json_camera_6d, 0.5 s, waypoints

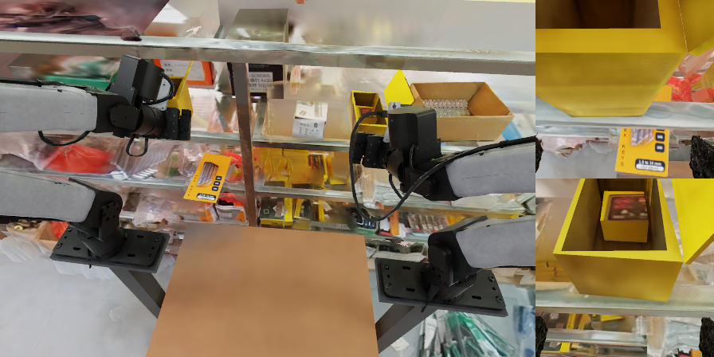R 248 -78 680, 2 -33 94, 100 8 1, 94. L -234 -124 712, 4 -9 100, 100 6 -4, 91. Camera 851, 0 -65 -76
{"right": {"position": [0.248, -0.078, 0.680], "rotation": [0.082, -0.940, -0.331, 0.997, 0.082, 0.012], "gripper": 0.094}, "left": {"position": [-0.234, -0.124, 0.712], "rotation": [0.055, -0.995, -0.087, 0.998, 0.058, -0.036], "gripper": 0.091}}

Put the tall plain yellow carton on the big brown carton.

{"right": {"position": [0.246, -0.083, 0.680], "rotation": [0.030, -0.945, -0.324, 0.998, 0.049, -0.050], "gripper": 0.094}, "left": {"position": [-0.239, -0.135, 0.717], "rotation": [0.037, -0.998, -0.059, 0.999, 0.038, -0.019], "gripper": 0.092}}
